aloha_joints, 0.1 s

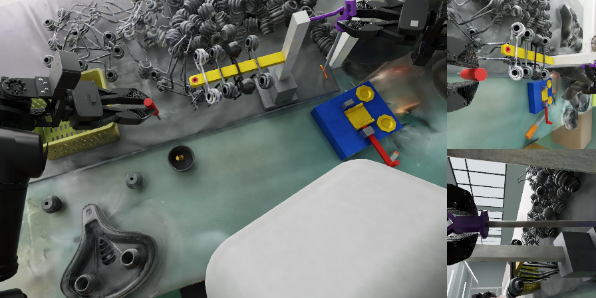R joints -35 -75 49 -78 114 14 -50, 540 -357 315, 57 78 -26, -82 57 -6, 24. L joints -35 47 -25 -103 17 34 -77, 472 132 282, 2 -80 -60, -100 -4 1, 18. Camera 152 58 894, 27 -9 -96, -30 -95 0
[-0.613, 0.820, -0.444, -1.790, 0.303, 0.588, -1.342, 0.20, -0.609, -1.315, 0.854, -1.363, 1.990, 0.243, -0.876, 0.25]

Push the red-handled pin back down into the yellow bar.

[-0.724, 0.748, -0.503, -1.759, 0.274, 0.656, -1.361, 0.00, -0.573, -1.363, 0.855, -1.393, 1.957, 0.279, -0.872, 0.00]
